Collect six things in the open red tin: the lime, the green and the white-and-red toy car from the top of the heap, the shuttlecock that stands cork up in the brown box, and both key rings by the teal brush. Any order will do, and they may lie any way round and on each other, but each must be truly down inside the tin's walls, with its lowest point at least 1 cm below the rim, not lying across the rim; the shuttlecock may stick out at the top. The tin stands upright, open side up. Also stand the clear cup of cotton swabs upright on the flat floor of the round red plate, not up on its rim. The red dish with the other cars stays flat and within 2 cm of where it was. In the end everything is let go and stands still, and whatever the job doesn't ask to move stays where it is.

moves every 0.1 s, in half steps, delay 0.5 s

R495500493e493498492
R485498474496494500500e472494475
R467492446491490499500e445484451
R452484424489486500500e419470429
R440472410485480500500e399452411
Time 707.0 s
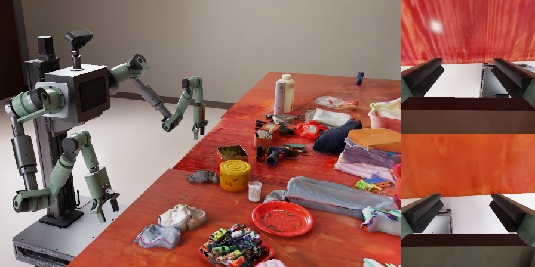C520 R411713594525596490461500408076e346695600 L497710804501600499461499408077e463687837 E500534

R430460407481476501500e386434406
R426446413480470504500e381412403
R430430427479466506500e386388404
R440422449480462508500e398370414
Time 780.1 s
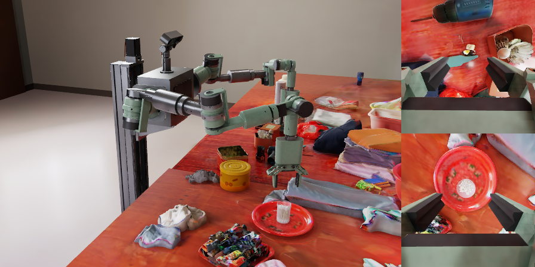C520 R580682597500600500600500504074e509606567 L619683783500600500412500547063e601614856 E500534

L495636504e491550510
L495568504e495526504
L497516503
hold
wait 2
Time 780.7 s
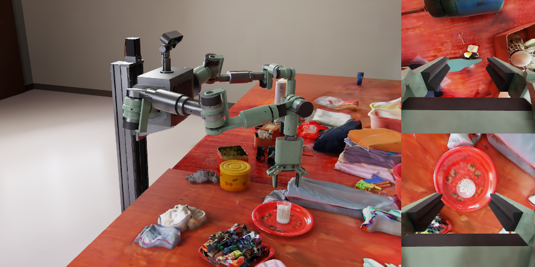C520 R580682597500600500600500504074e509606567 L620701784500600500411500546063e600618857 E500534

L501530497e499510498
L499588498e497530497
L494600500e495536498
L493552503e497520499
L497512503
hold
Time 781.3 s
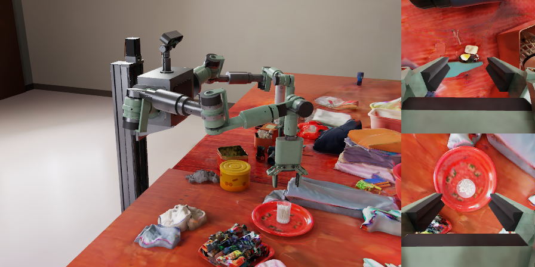C520 R580682597500600500600500504074e509606567 L620705783501600500411501546063e599622858 E500534

hold
hold
L500500500500502500460
L500500500500502500460
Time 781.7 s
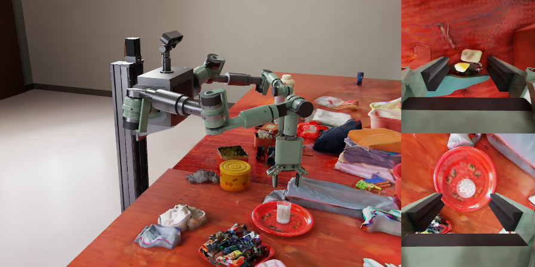C520 R580682597500600500600500504074e509606567 L619718784500600500412500547063e599626857 E500534

L500500500500500500460
L500500500500500500460
L500500500500500500460
L500500500500500500460
hold
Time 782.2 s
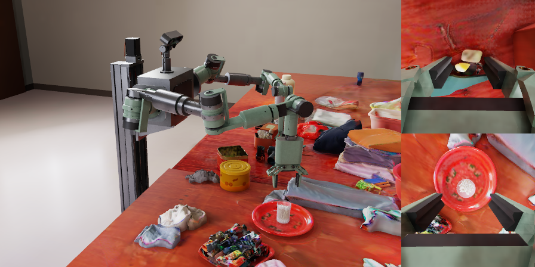C520 R580682597500600500600500504074e509606567 L619717783501600500412501547043e599626857 E500534

hold
hold
hold
L503478497e503492497
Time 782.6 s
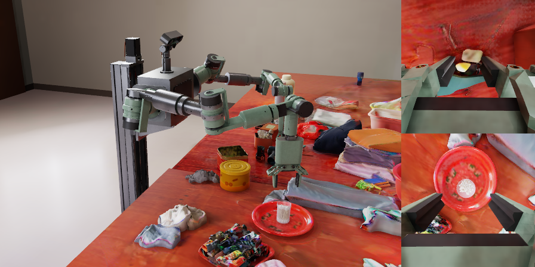C520 R580682597500600500600500504074e509606567 L619717783501600500412501547043e599625857 E500534

L510418494500498500490e508472493
L510356492e511450491
L503326497e511440489
L494336502e510442492
L491394504500502500490e504462494
L496458501e501486497
L502492499
hold
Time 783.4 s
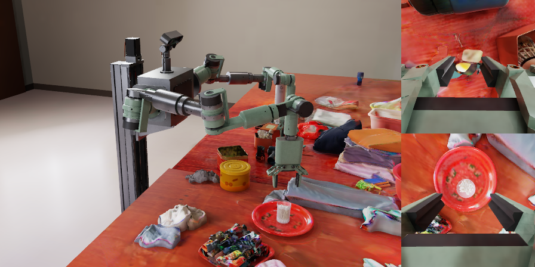C520 R580682597500600500600500504074e509606567 L619697782500600500412500547044e600620856 E500534

hold
hold
L496500495500504500490e500502500
L487502479498514501490e506504487
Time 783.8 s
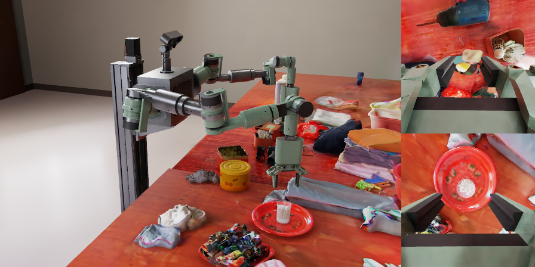C520 R580682597500600500600500504074e509606567 L619678782500600500412500547044e601612854 E500534

L477506460498528501490e513508467
L466508443501542502490e518512448
L455508425501552502490e521514429
L441510414501562502490e522518416
L430510406499572503490e519520404
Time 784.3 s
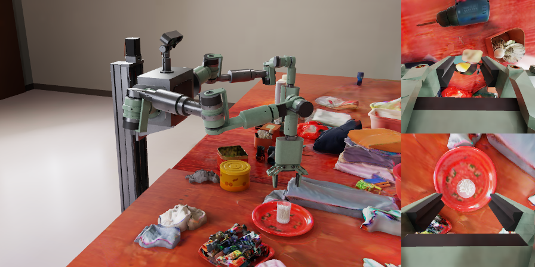C520 R580682597500600500600500504074e509606567 L618678782500600500413500549044e602613853 E500534

L420508403498578501490e515520397
L409506403498582501490e508518387
L396504404498588501490e501518379
L390504409498590501490e493518376
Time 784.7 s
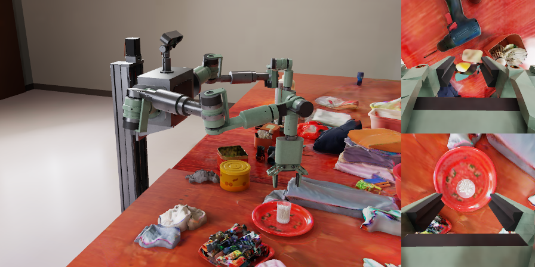C520 R580682597500600500600500504074e509606567 L610680769499600500435499576044e605615842 E500534

L386504416500590500490e484516375
L384502426500586500490e477514378
L386500436498584501490e470514387
L390498447497580499490e465512398
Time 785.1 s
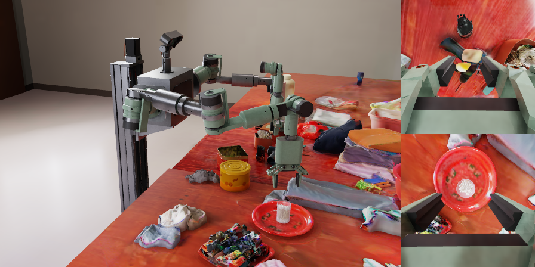C520 R580682597500600500600500504074e509606567 L589682746498600500499500600044e607620816 E500534

L397498458497574499490e461510404
L407498466497566499490e462508416
L419498475499556498490e463506429
L435500483499544498490e469504444
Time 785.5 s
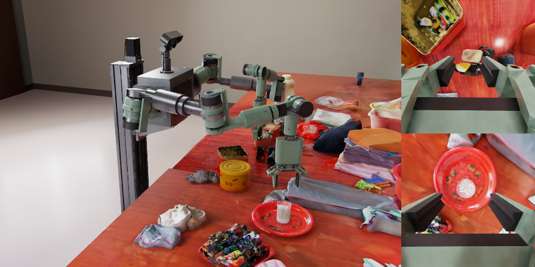C520 R580682597500600500600500504074e509606567 L568682732498600501555500583044e604622794 E500534

L452500489500532500490e476504462
L472500494500520500490e485502478
L490500497500506500490e494502491
hold
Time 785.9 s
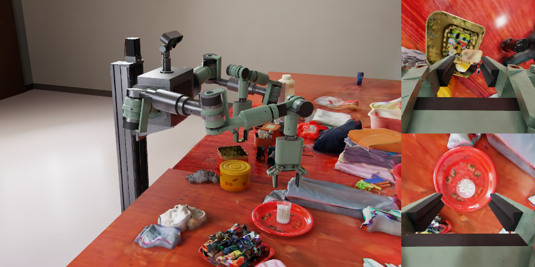C520 R580682597500600500600500504074e509606567 L547682723499600500590501543044e597624775 E500534

hold
hold
hold
L500528489e496518501
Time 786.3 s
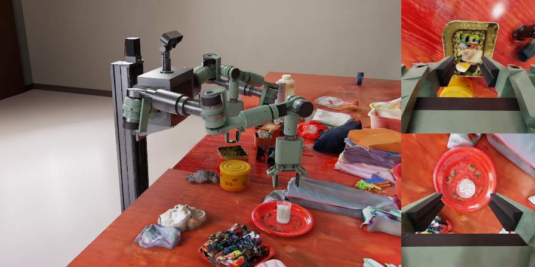C520 R580682597500600500600500504074e509606567 L538681721499600500597501523044e592626767 E500534

L498594468500502500490e490556506
L496642463500506500490e482582509
L497618475500506500490e485570510
L497556493e492534507
L498512501
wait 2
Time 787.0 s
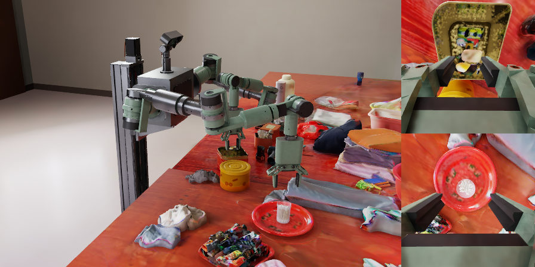C520 R580682597500600500600500504074e509606567 L538694717500600500598500521044e591631767 E500534

hold
L500500500500500500514
L500500500500500500509
L500500500500500500508
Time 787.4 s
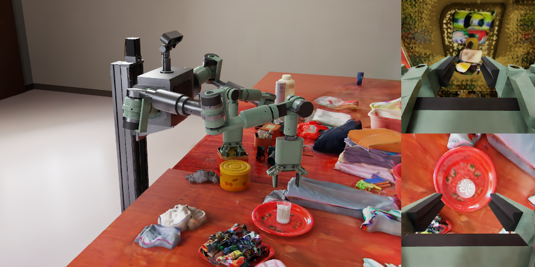C520 R580682597500600500600500504074e509606567 L538705715500600500598500520044e589639768 E500534

hold
hold
hold
hold
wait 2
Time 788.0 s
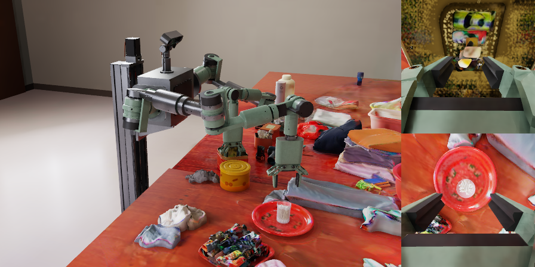C520 R580682597500600500600500504074e509606567 L538705715500600500598500520050e589639768 E500534

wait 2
L502460499e503480492
L502374506500498500500e505432476
L500318517e506400467
L496350521498504501500e503416475
L496434510e500462489
L500488500
hold
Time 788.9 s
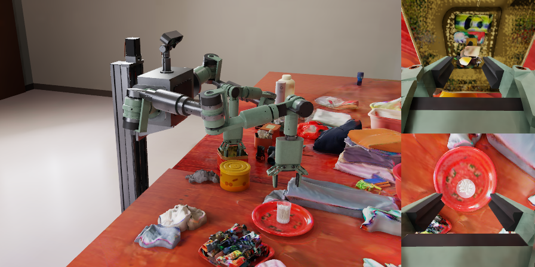C520 R580682597500600500600500504074e509606567 L538693715499600500598501521050e589634767 E500534

hold
hold
L506500504500496500500e504500505
L523504510501490502500e516502524
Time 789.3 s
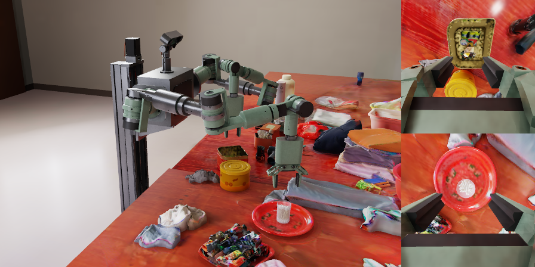C520 R580682597500600500600500504074e509606567 L537674718499600499598501519050e590622763 E500534

L549508519500480504500e531506550
L571510532500470504500e544510577
L586514547500462504500e551512600
L601518563498456505500e553512625
L607522578498450505500e548512645
L609524594500446504500e538508657
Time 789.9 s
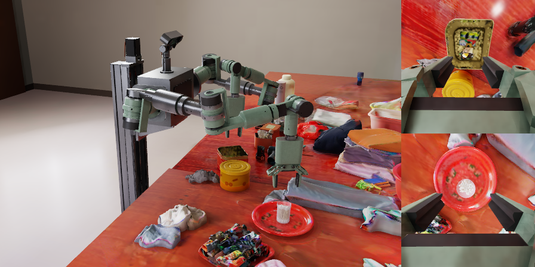C520 R580682597500600500600500504074e509606567 L541675719499600500597501524050e592622767 E500534

L606522608501446502500e526502664
L603522620503444501500e511496670
L593520628503444501500e496492670
L582516633504446498500e481486665
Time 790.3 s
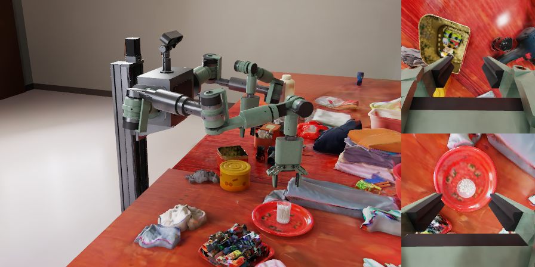C520 R579682597500600500600500504074e509606567 L563679732495600497583506556050e603625794 E500534

L569512632506450498500e468480651
L556508626506454498500e462476634
L541506611505462496500e460474613
L531502591505468496500e461476591
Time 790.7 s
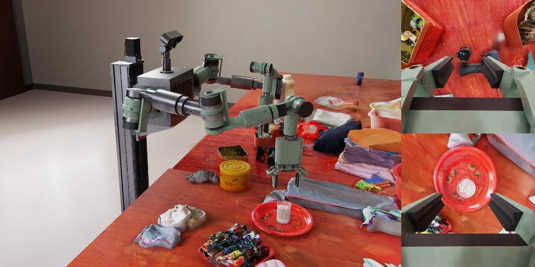C520 R579682597500600500600500504074e509606567 L582682753495600496558506582050e607625824 E500534

L518500566503478497500e469482562
L510498541501488497500e480488541
L504500516e491496515
hold
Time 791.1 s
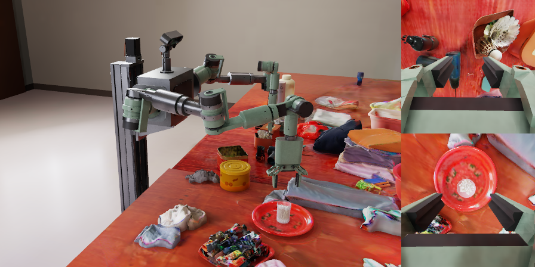C520 R579682597500600500600500504074e509606567 L596685780498600498525503597050e601621854 E500534

hold
hold
hold
L497528497e497502503
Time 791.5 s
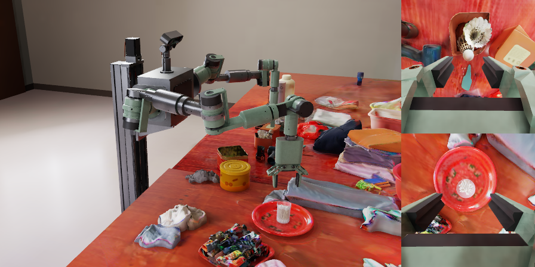C520 R580682597500600500600500504074e509606567 L600685793500600500510500599050e595617867 E500534

L490578496e493506509
L484586498e493508509
L490546502e496504506
L498510501
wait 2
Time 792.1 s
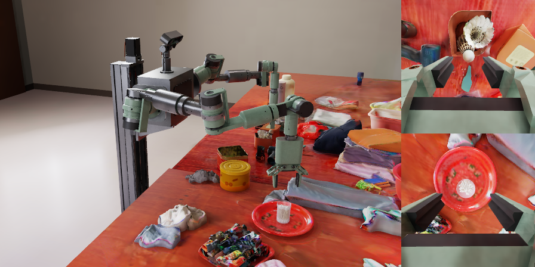C520 R580682597500600500600500504074e509606567 L598692791500600499511501599050e595617868 E500534

hold
L500500500500500500460
L500500500500500500460
L500500500500500500461
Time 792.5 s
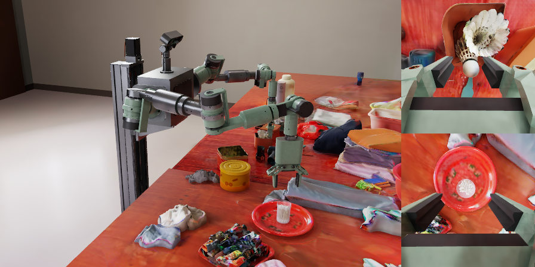C520 R580682597500600500600500504074e509606567 L597698792500600500511500599050e594618868 E500534

L500500500500500500480
L500500500500500500482
L500500500500500500482
L500500500500500500482
hold
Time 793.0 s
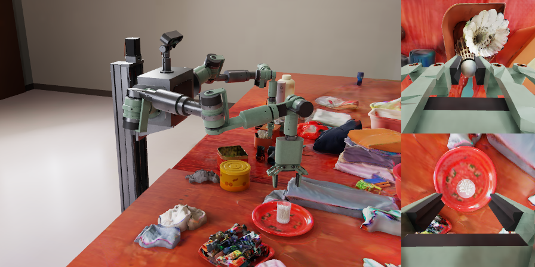C520 R580682597500600500600500504074e509606567 L597698792500600500511500599019e594618868 E500534

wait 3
L506464498500498500490e504488494
L511382496e514460481
L501322497e517440474
L490352502e513448480
L496432500e505476491
L499486498
hold
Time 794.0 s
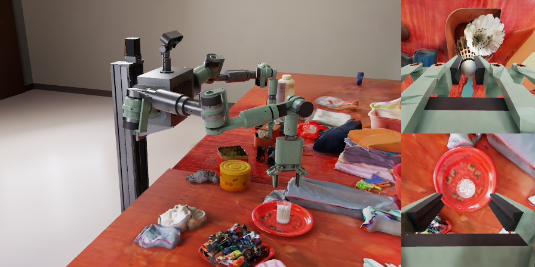C520 R580682597500600500600500504074e509606567 L598687792499600500510500599019e595615867 E500534

hold
hold
L499502492500502500490e503502492
L495502465498504501490e516504470
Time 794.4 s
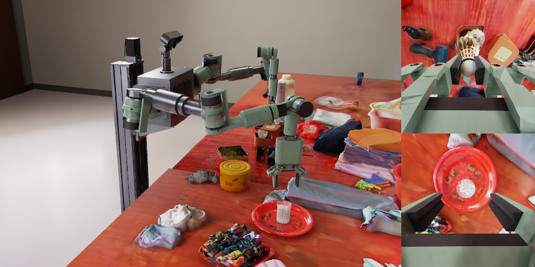C520 R580682597500600500600500504074e509606567 L597668792500600499510501600019e597608864 E500534

L488500432497504503490e529506439
L477500399495506504490e540508406
L464500374495508504490e543506377
L448498359497510503490e539502351
L429496352498510501490e528498334
L411496348498512501490e512494321
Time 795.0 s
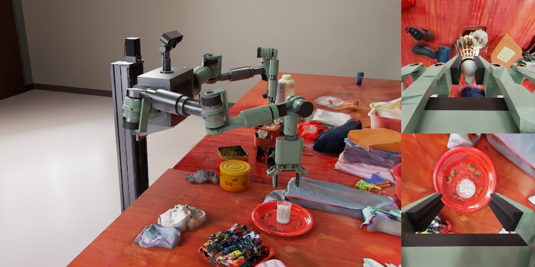C520 R580682597500600500600500504074e509606567 L596668785499600499511501599019e600608856 E500534

L395494352500514500490e495490317
L385496365502512499490e476484318
L377498383502512499490e460484331
L379500402503512497490e449484348
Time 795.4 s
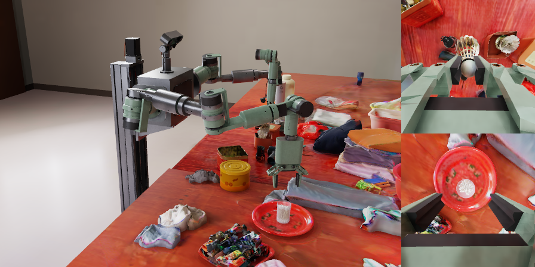C520 R580682597500600500600500504074e509606567 L585668756497600496516504599019e607609827 E500534

L387504423503510497490e444486367
L406504443503508497490e447488396
L427504463502506495490e456492423
L457504479e471494456
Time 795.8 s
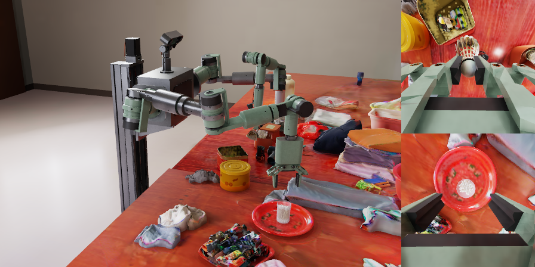C520 R580682597500600500600500504074e509606567 L562667727497600497523503597019e604607792 E500534

L484502492e490498485
hold
hold
hold
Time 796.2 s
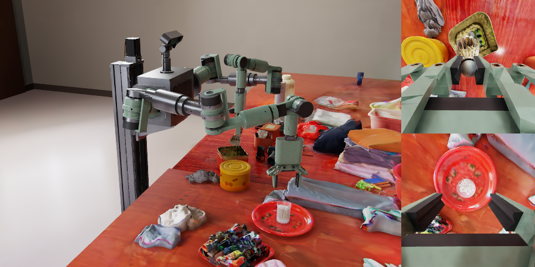C520 R579682597500600500600500504074e509606567 L542668714499600499528501596019e595604769 E500534

hold
L504528498e503528501
L510590498e504590505
L508634503e500634511
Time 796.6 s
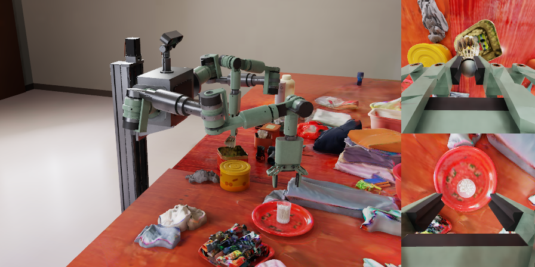C520 R579682597500600500600500504074e509606567 L539668713500600500530500595019e592606765 E500534

L499612507e494614511
L496548506e496550506
L493524505e497524503
L494512502
L487524512e496520500
L495508504
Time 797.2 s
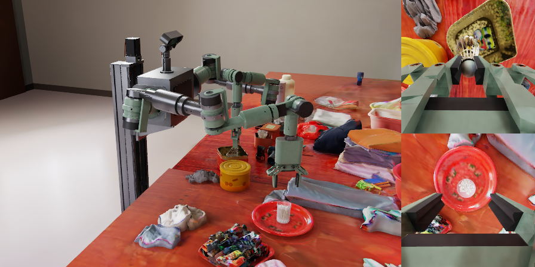C520 R579682597500600500600500504074e509606567 L542688713501600499528500596019e592621766 E500534

L484520513503504503490e496518500
L494506502
L480522515506504504490e495520498
L491508506
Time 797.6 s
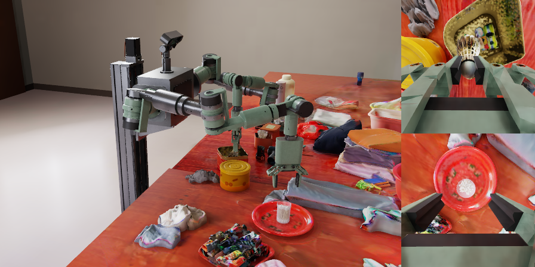C520 R580682597500600500600500504074e509606567 L543688712501600498528502596019e592624767 E500534

L499502503
hold
hold
hold
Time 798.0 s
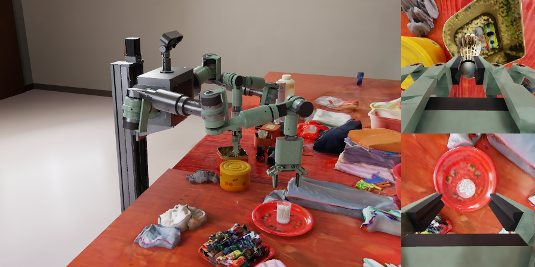C520 R580682597500600500600500504074e509606567 L542689713501600499528501596019e592625767 E500534

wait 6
L498502501500502500534
L498502501500502500534
L499502503500500500530
L500500500500500500511
hold
hold
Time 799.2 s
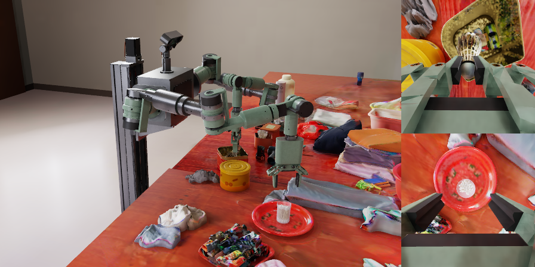C520 R580682597500600500600500504074e509606567 L542690713501600500528500596021e592626767 E500534

hold
hold
hold
hold
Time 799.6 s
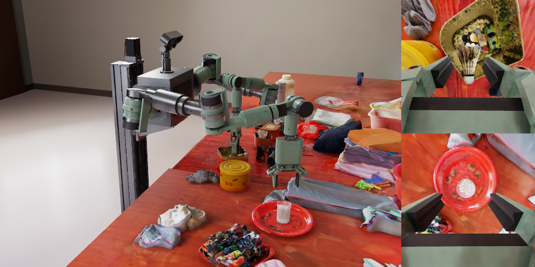C520 R580682597500600500600500504074e509606567 L542690714501600500529500596051e592625766 E500534

hold
L501472497e498488494
L502410495e494460481
L499368498e491440471
L497392503e491450478
L499450503e496478491
L500490500
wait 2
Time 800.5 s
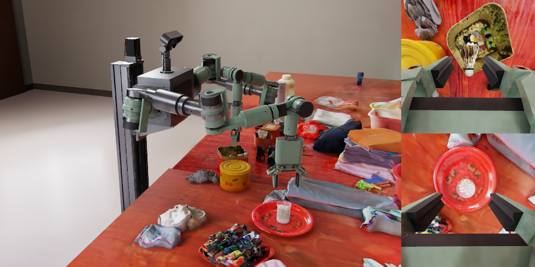C520 R580682597500600500600500504074e509606567 L541678713500600500529500596051e591621765 E500534

hold
hold
hold
hold
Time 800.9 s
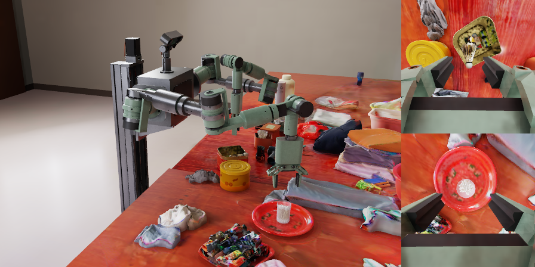C520 R580682597500600500600500504074e509606567 L541668713500600500529500596051e590616762 E500534

hold
hold
hold
hold
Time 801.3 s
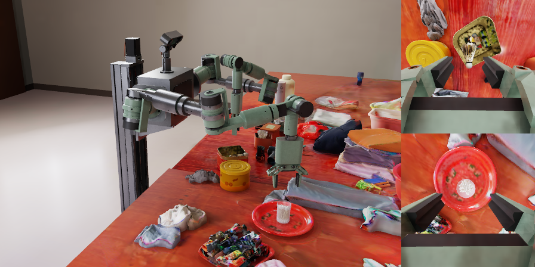C520 R580682597500600500600500504074e509606567 L541668713500600500529500596051e590616762 E500534

hold
hold
hold
hold
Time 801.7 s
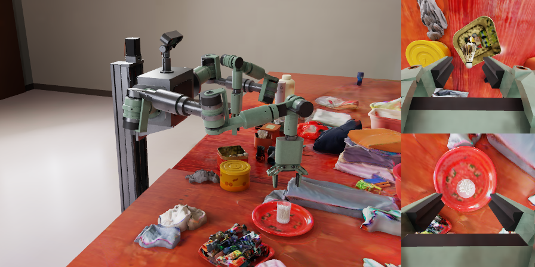C520 R580682597500600500600500504074e509606567 L541668713500600500529500596051e590616762 E500534

done
